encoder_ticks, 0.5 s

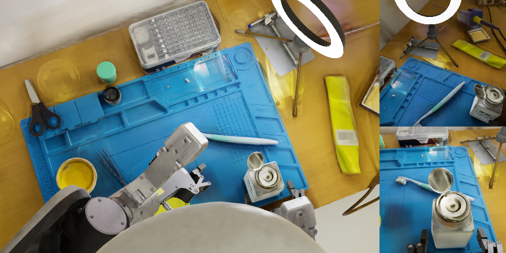R joints -72 -3 -11 -127 -7 -6 -13, 195 -189 57, 86 -6 -50, -7 -100 0, 69. L joints -24 30 60 -124 -39 61 3, 282 -78 130, 27 -65 -71, -92 -39 0, 20. Camera 110 -8 1107, 23 -9 -97, -36 -93 0
1224,2014,1925,604,1970,1982,1906,69,1770,2394,2732,634,1600,2747,2086,20

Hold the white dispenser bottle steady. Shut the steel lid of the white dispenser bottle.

1262,2053,1914,604,1993,2010,1875,69,1770,2394,2732,634,1600,2747,2086,20
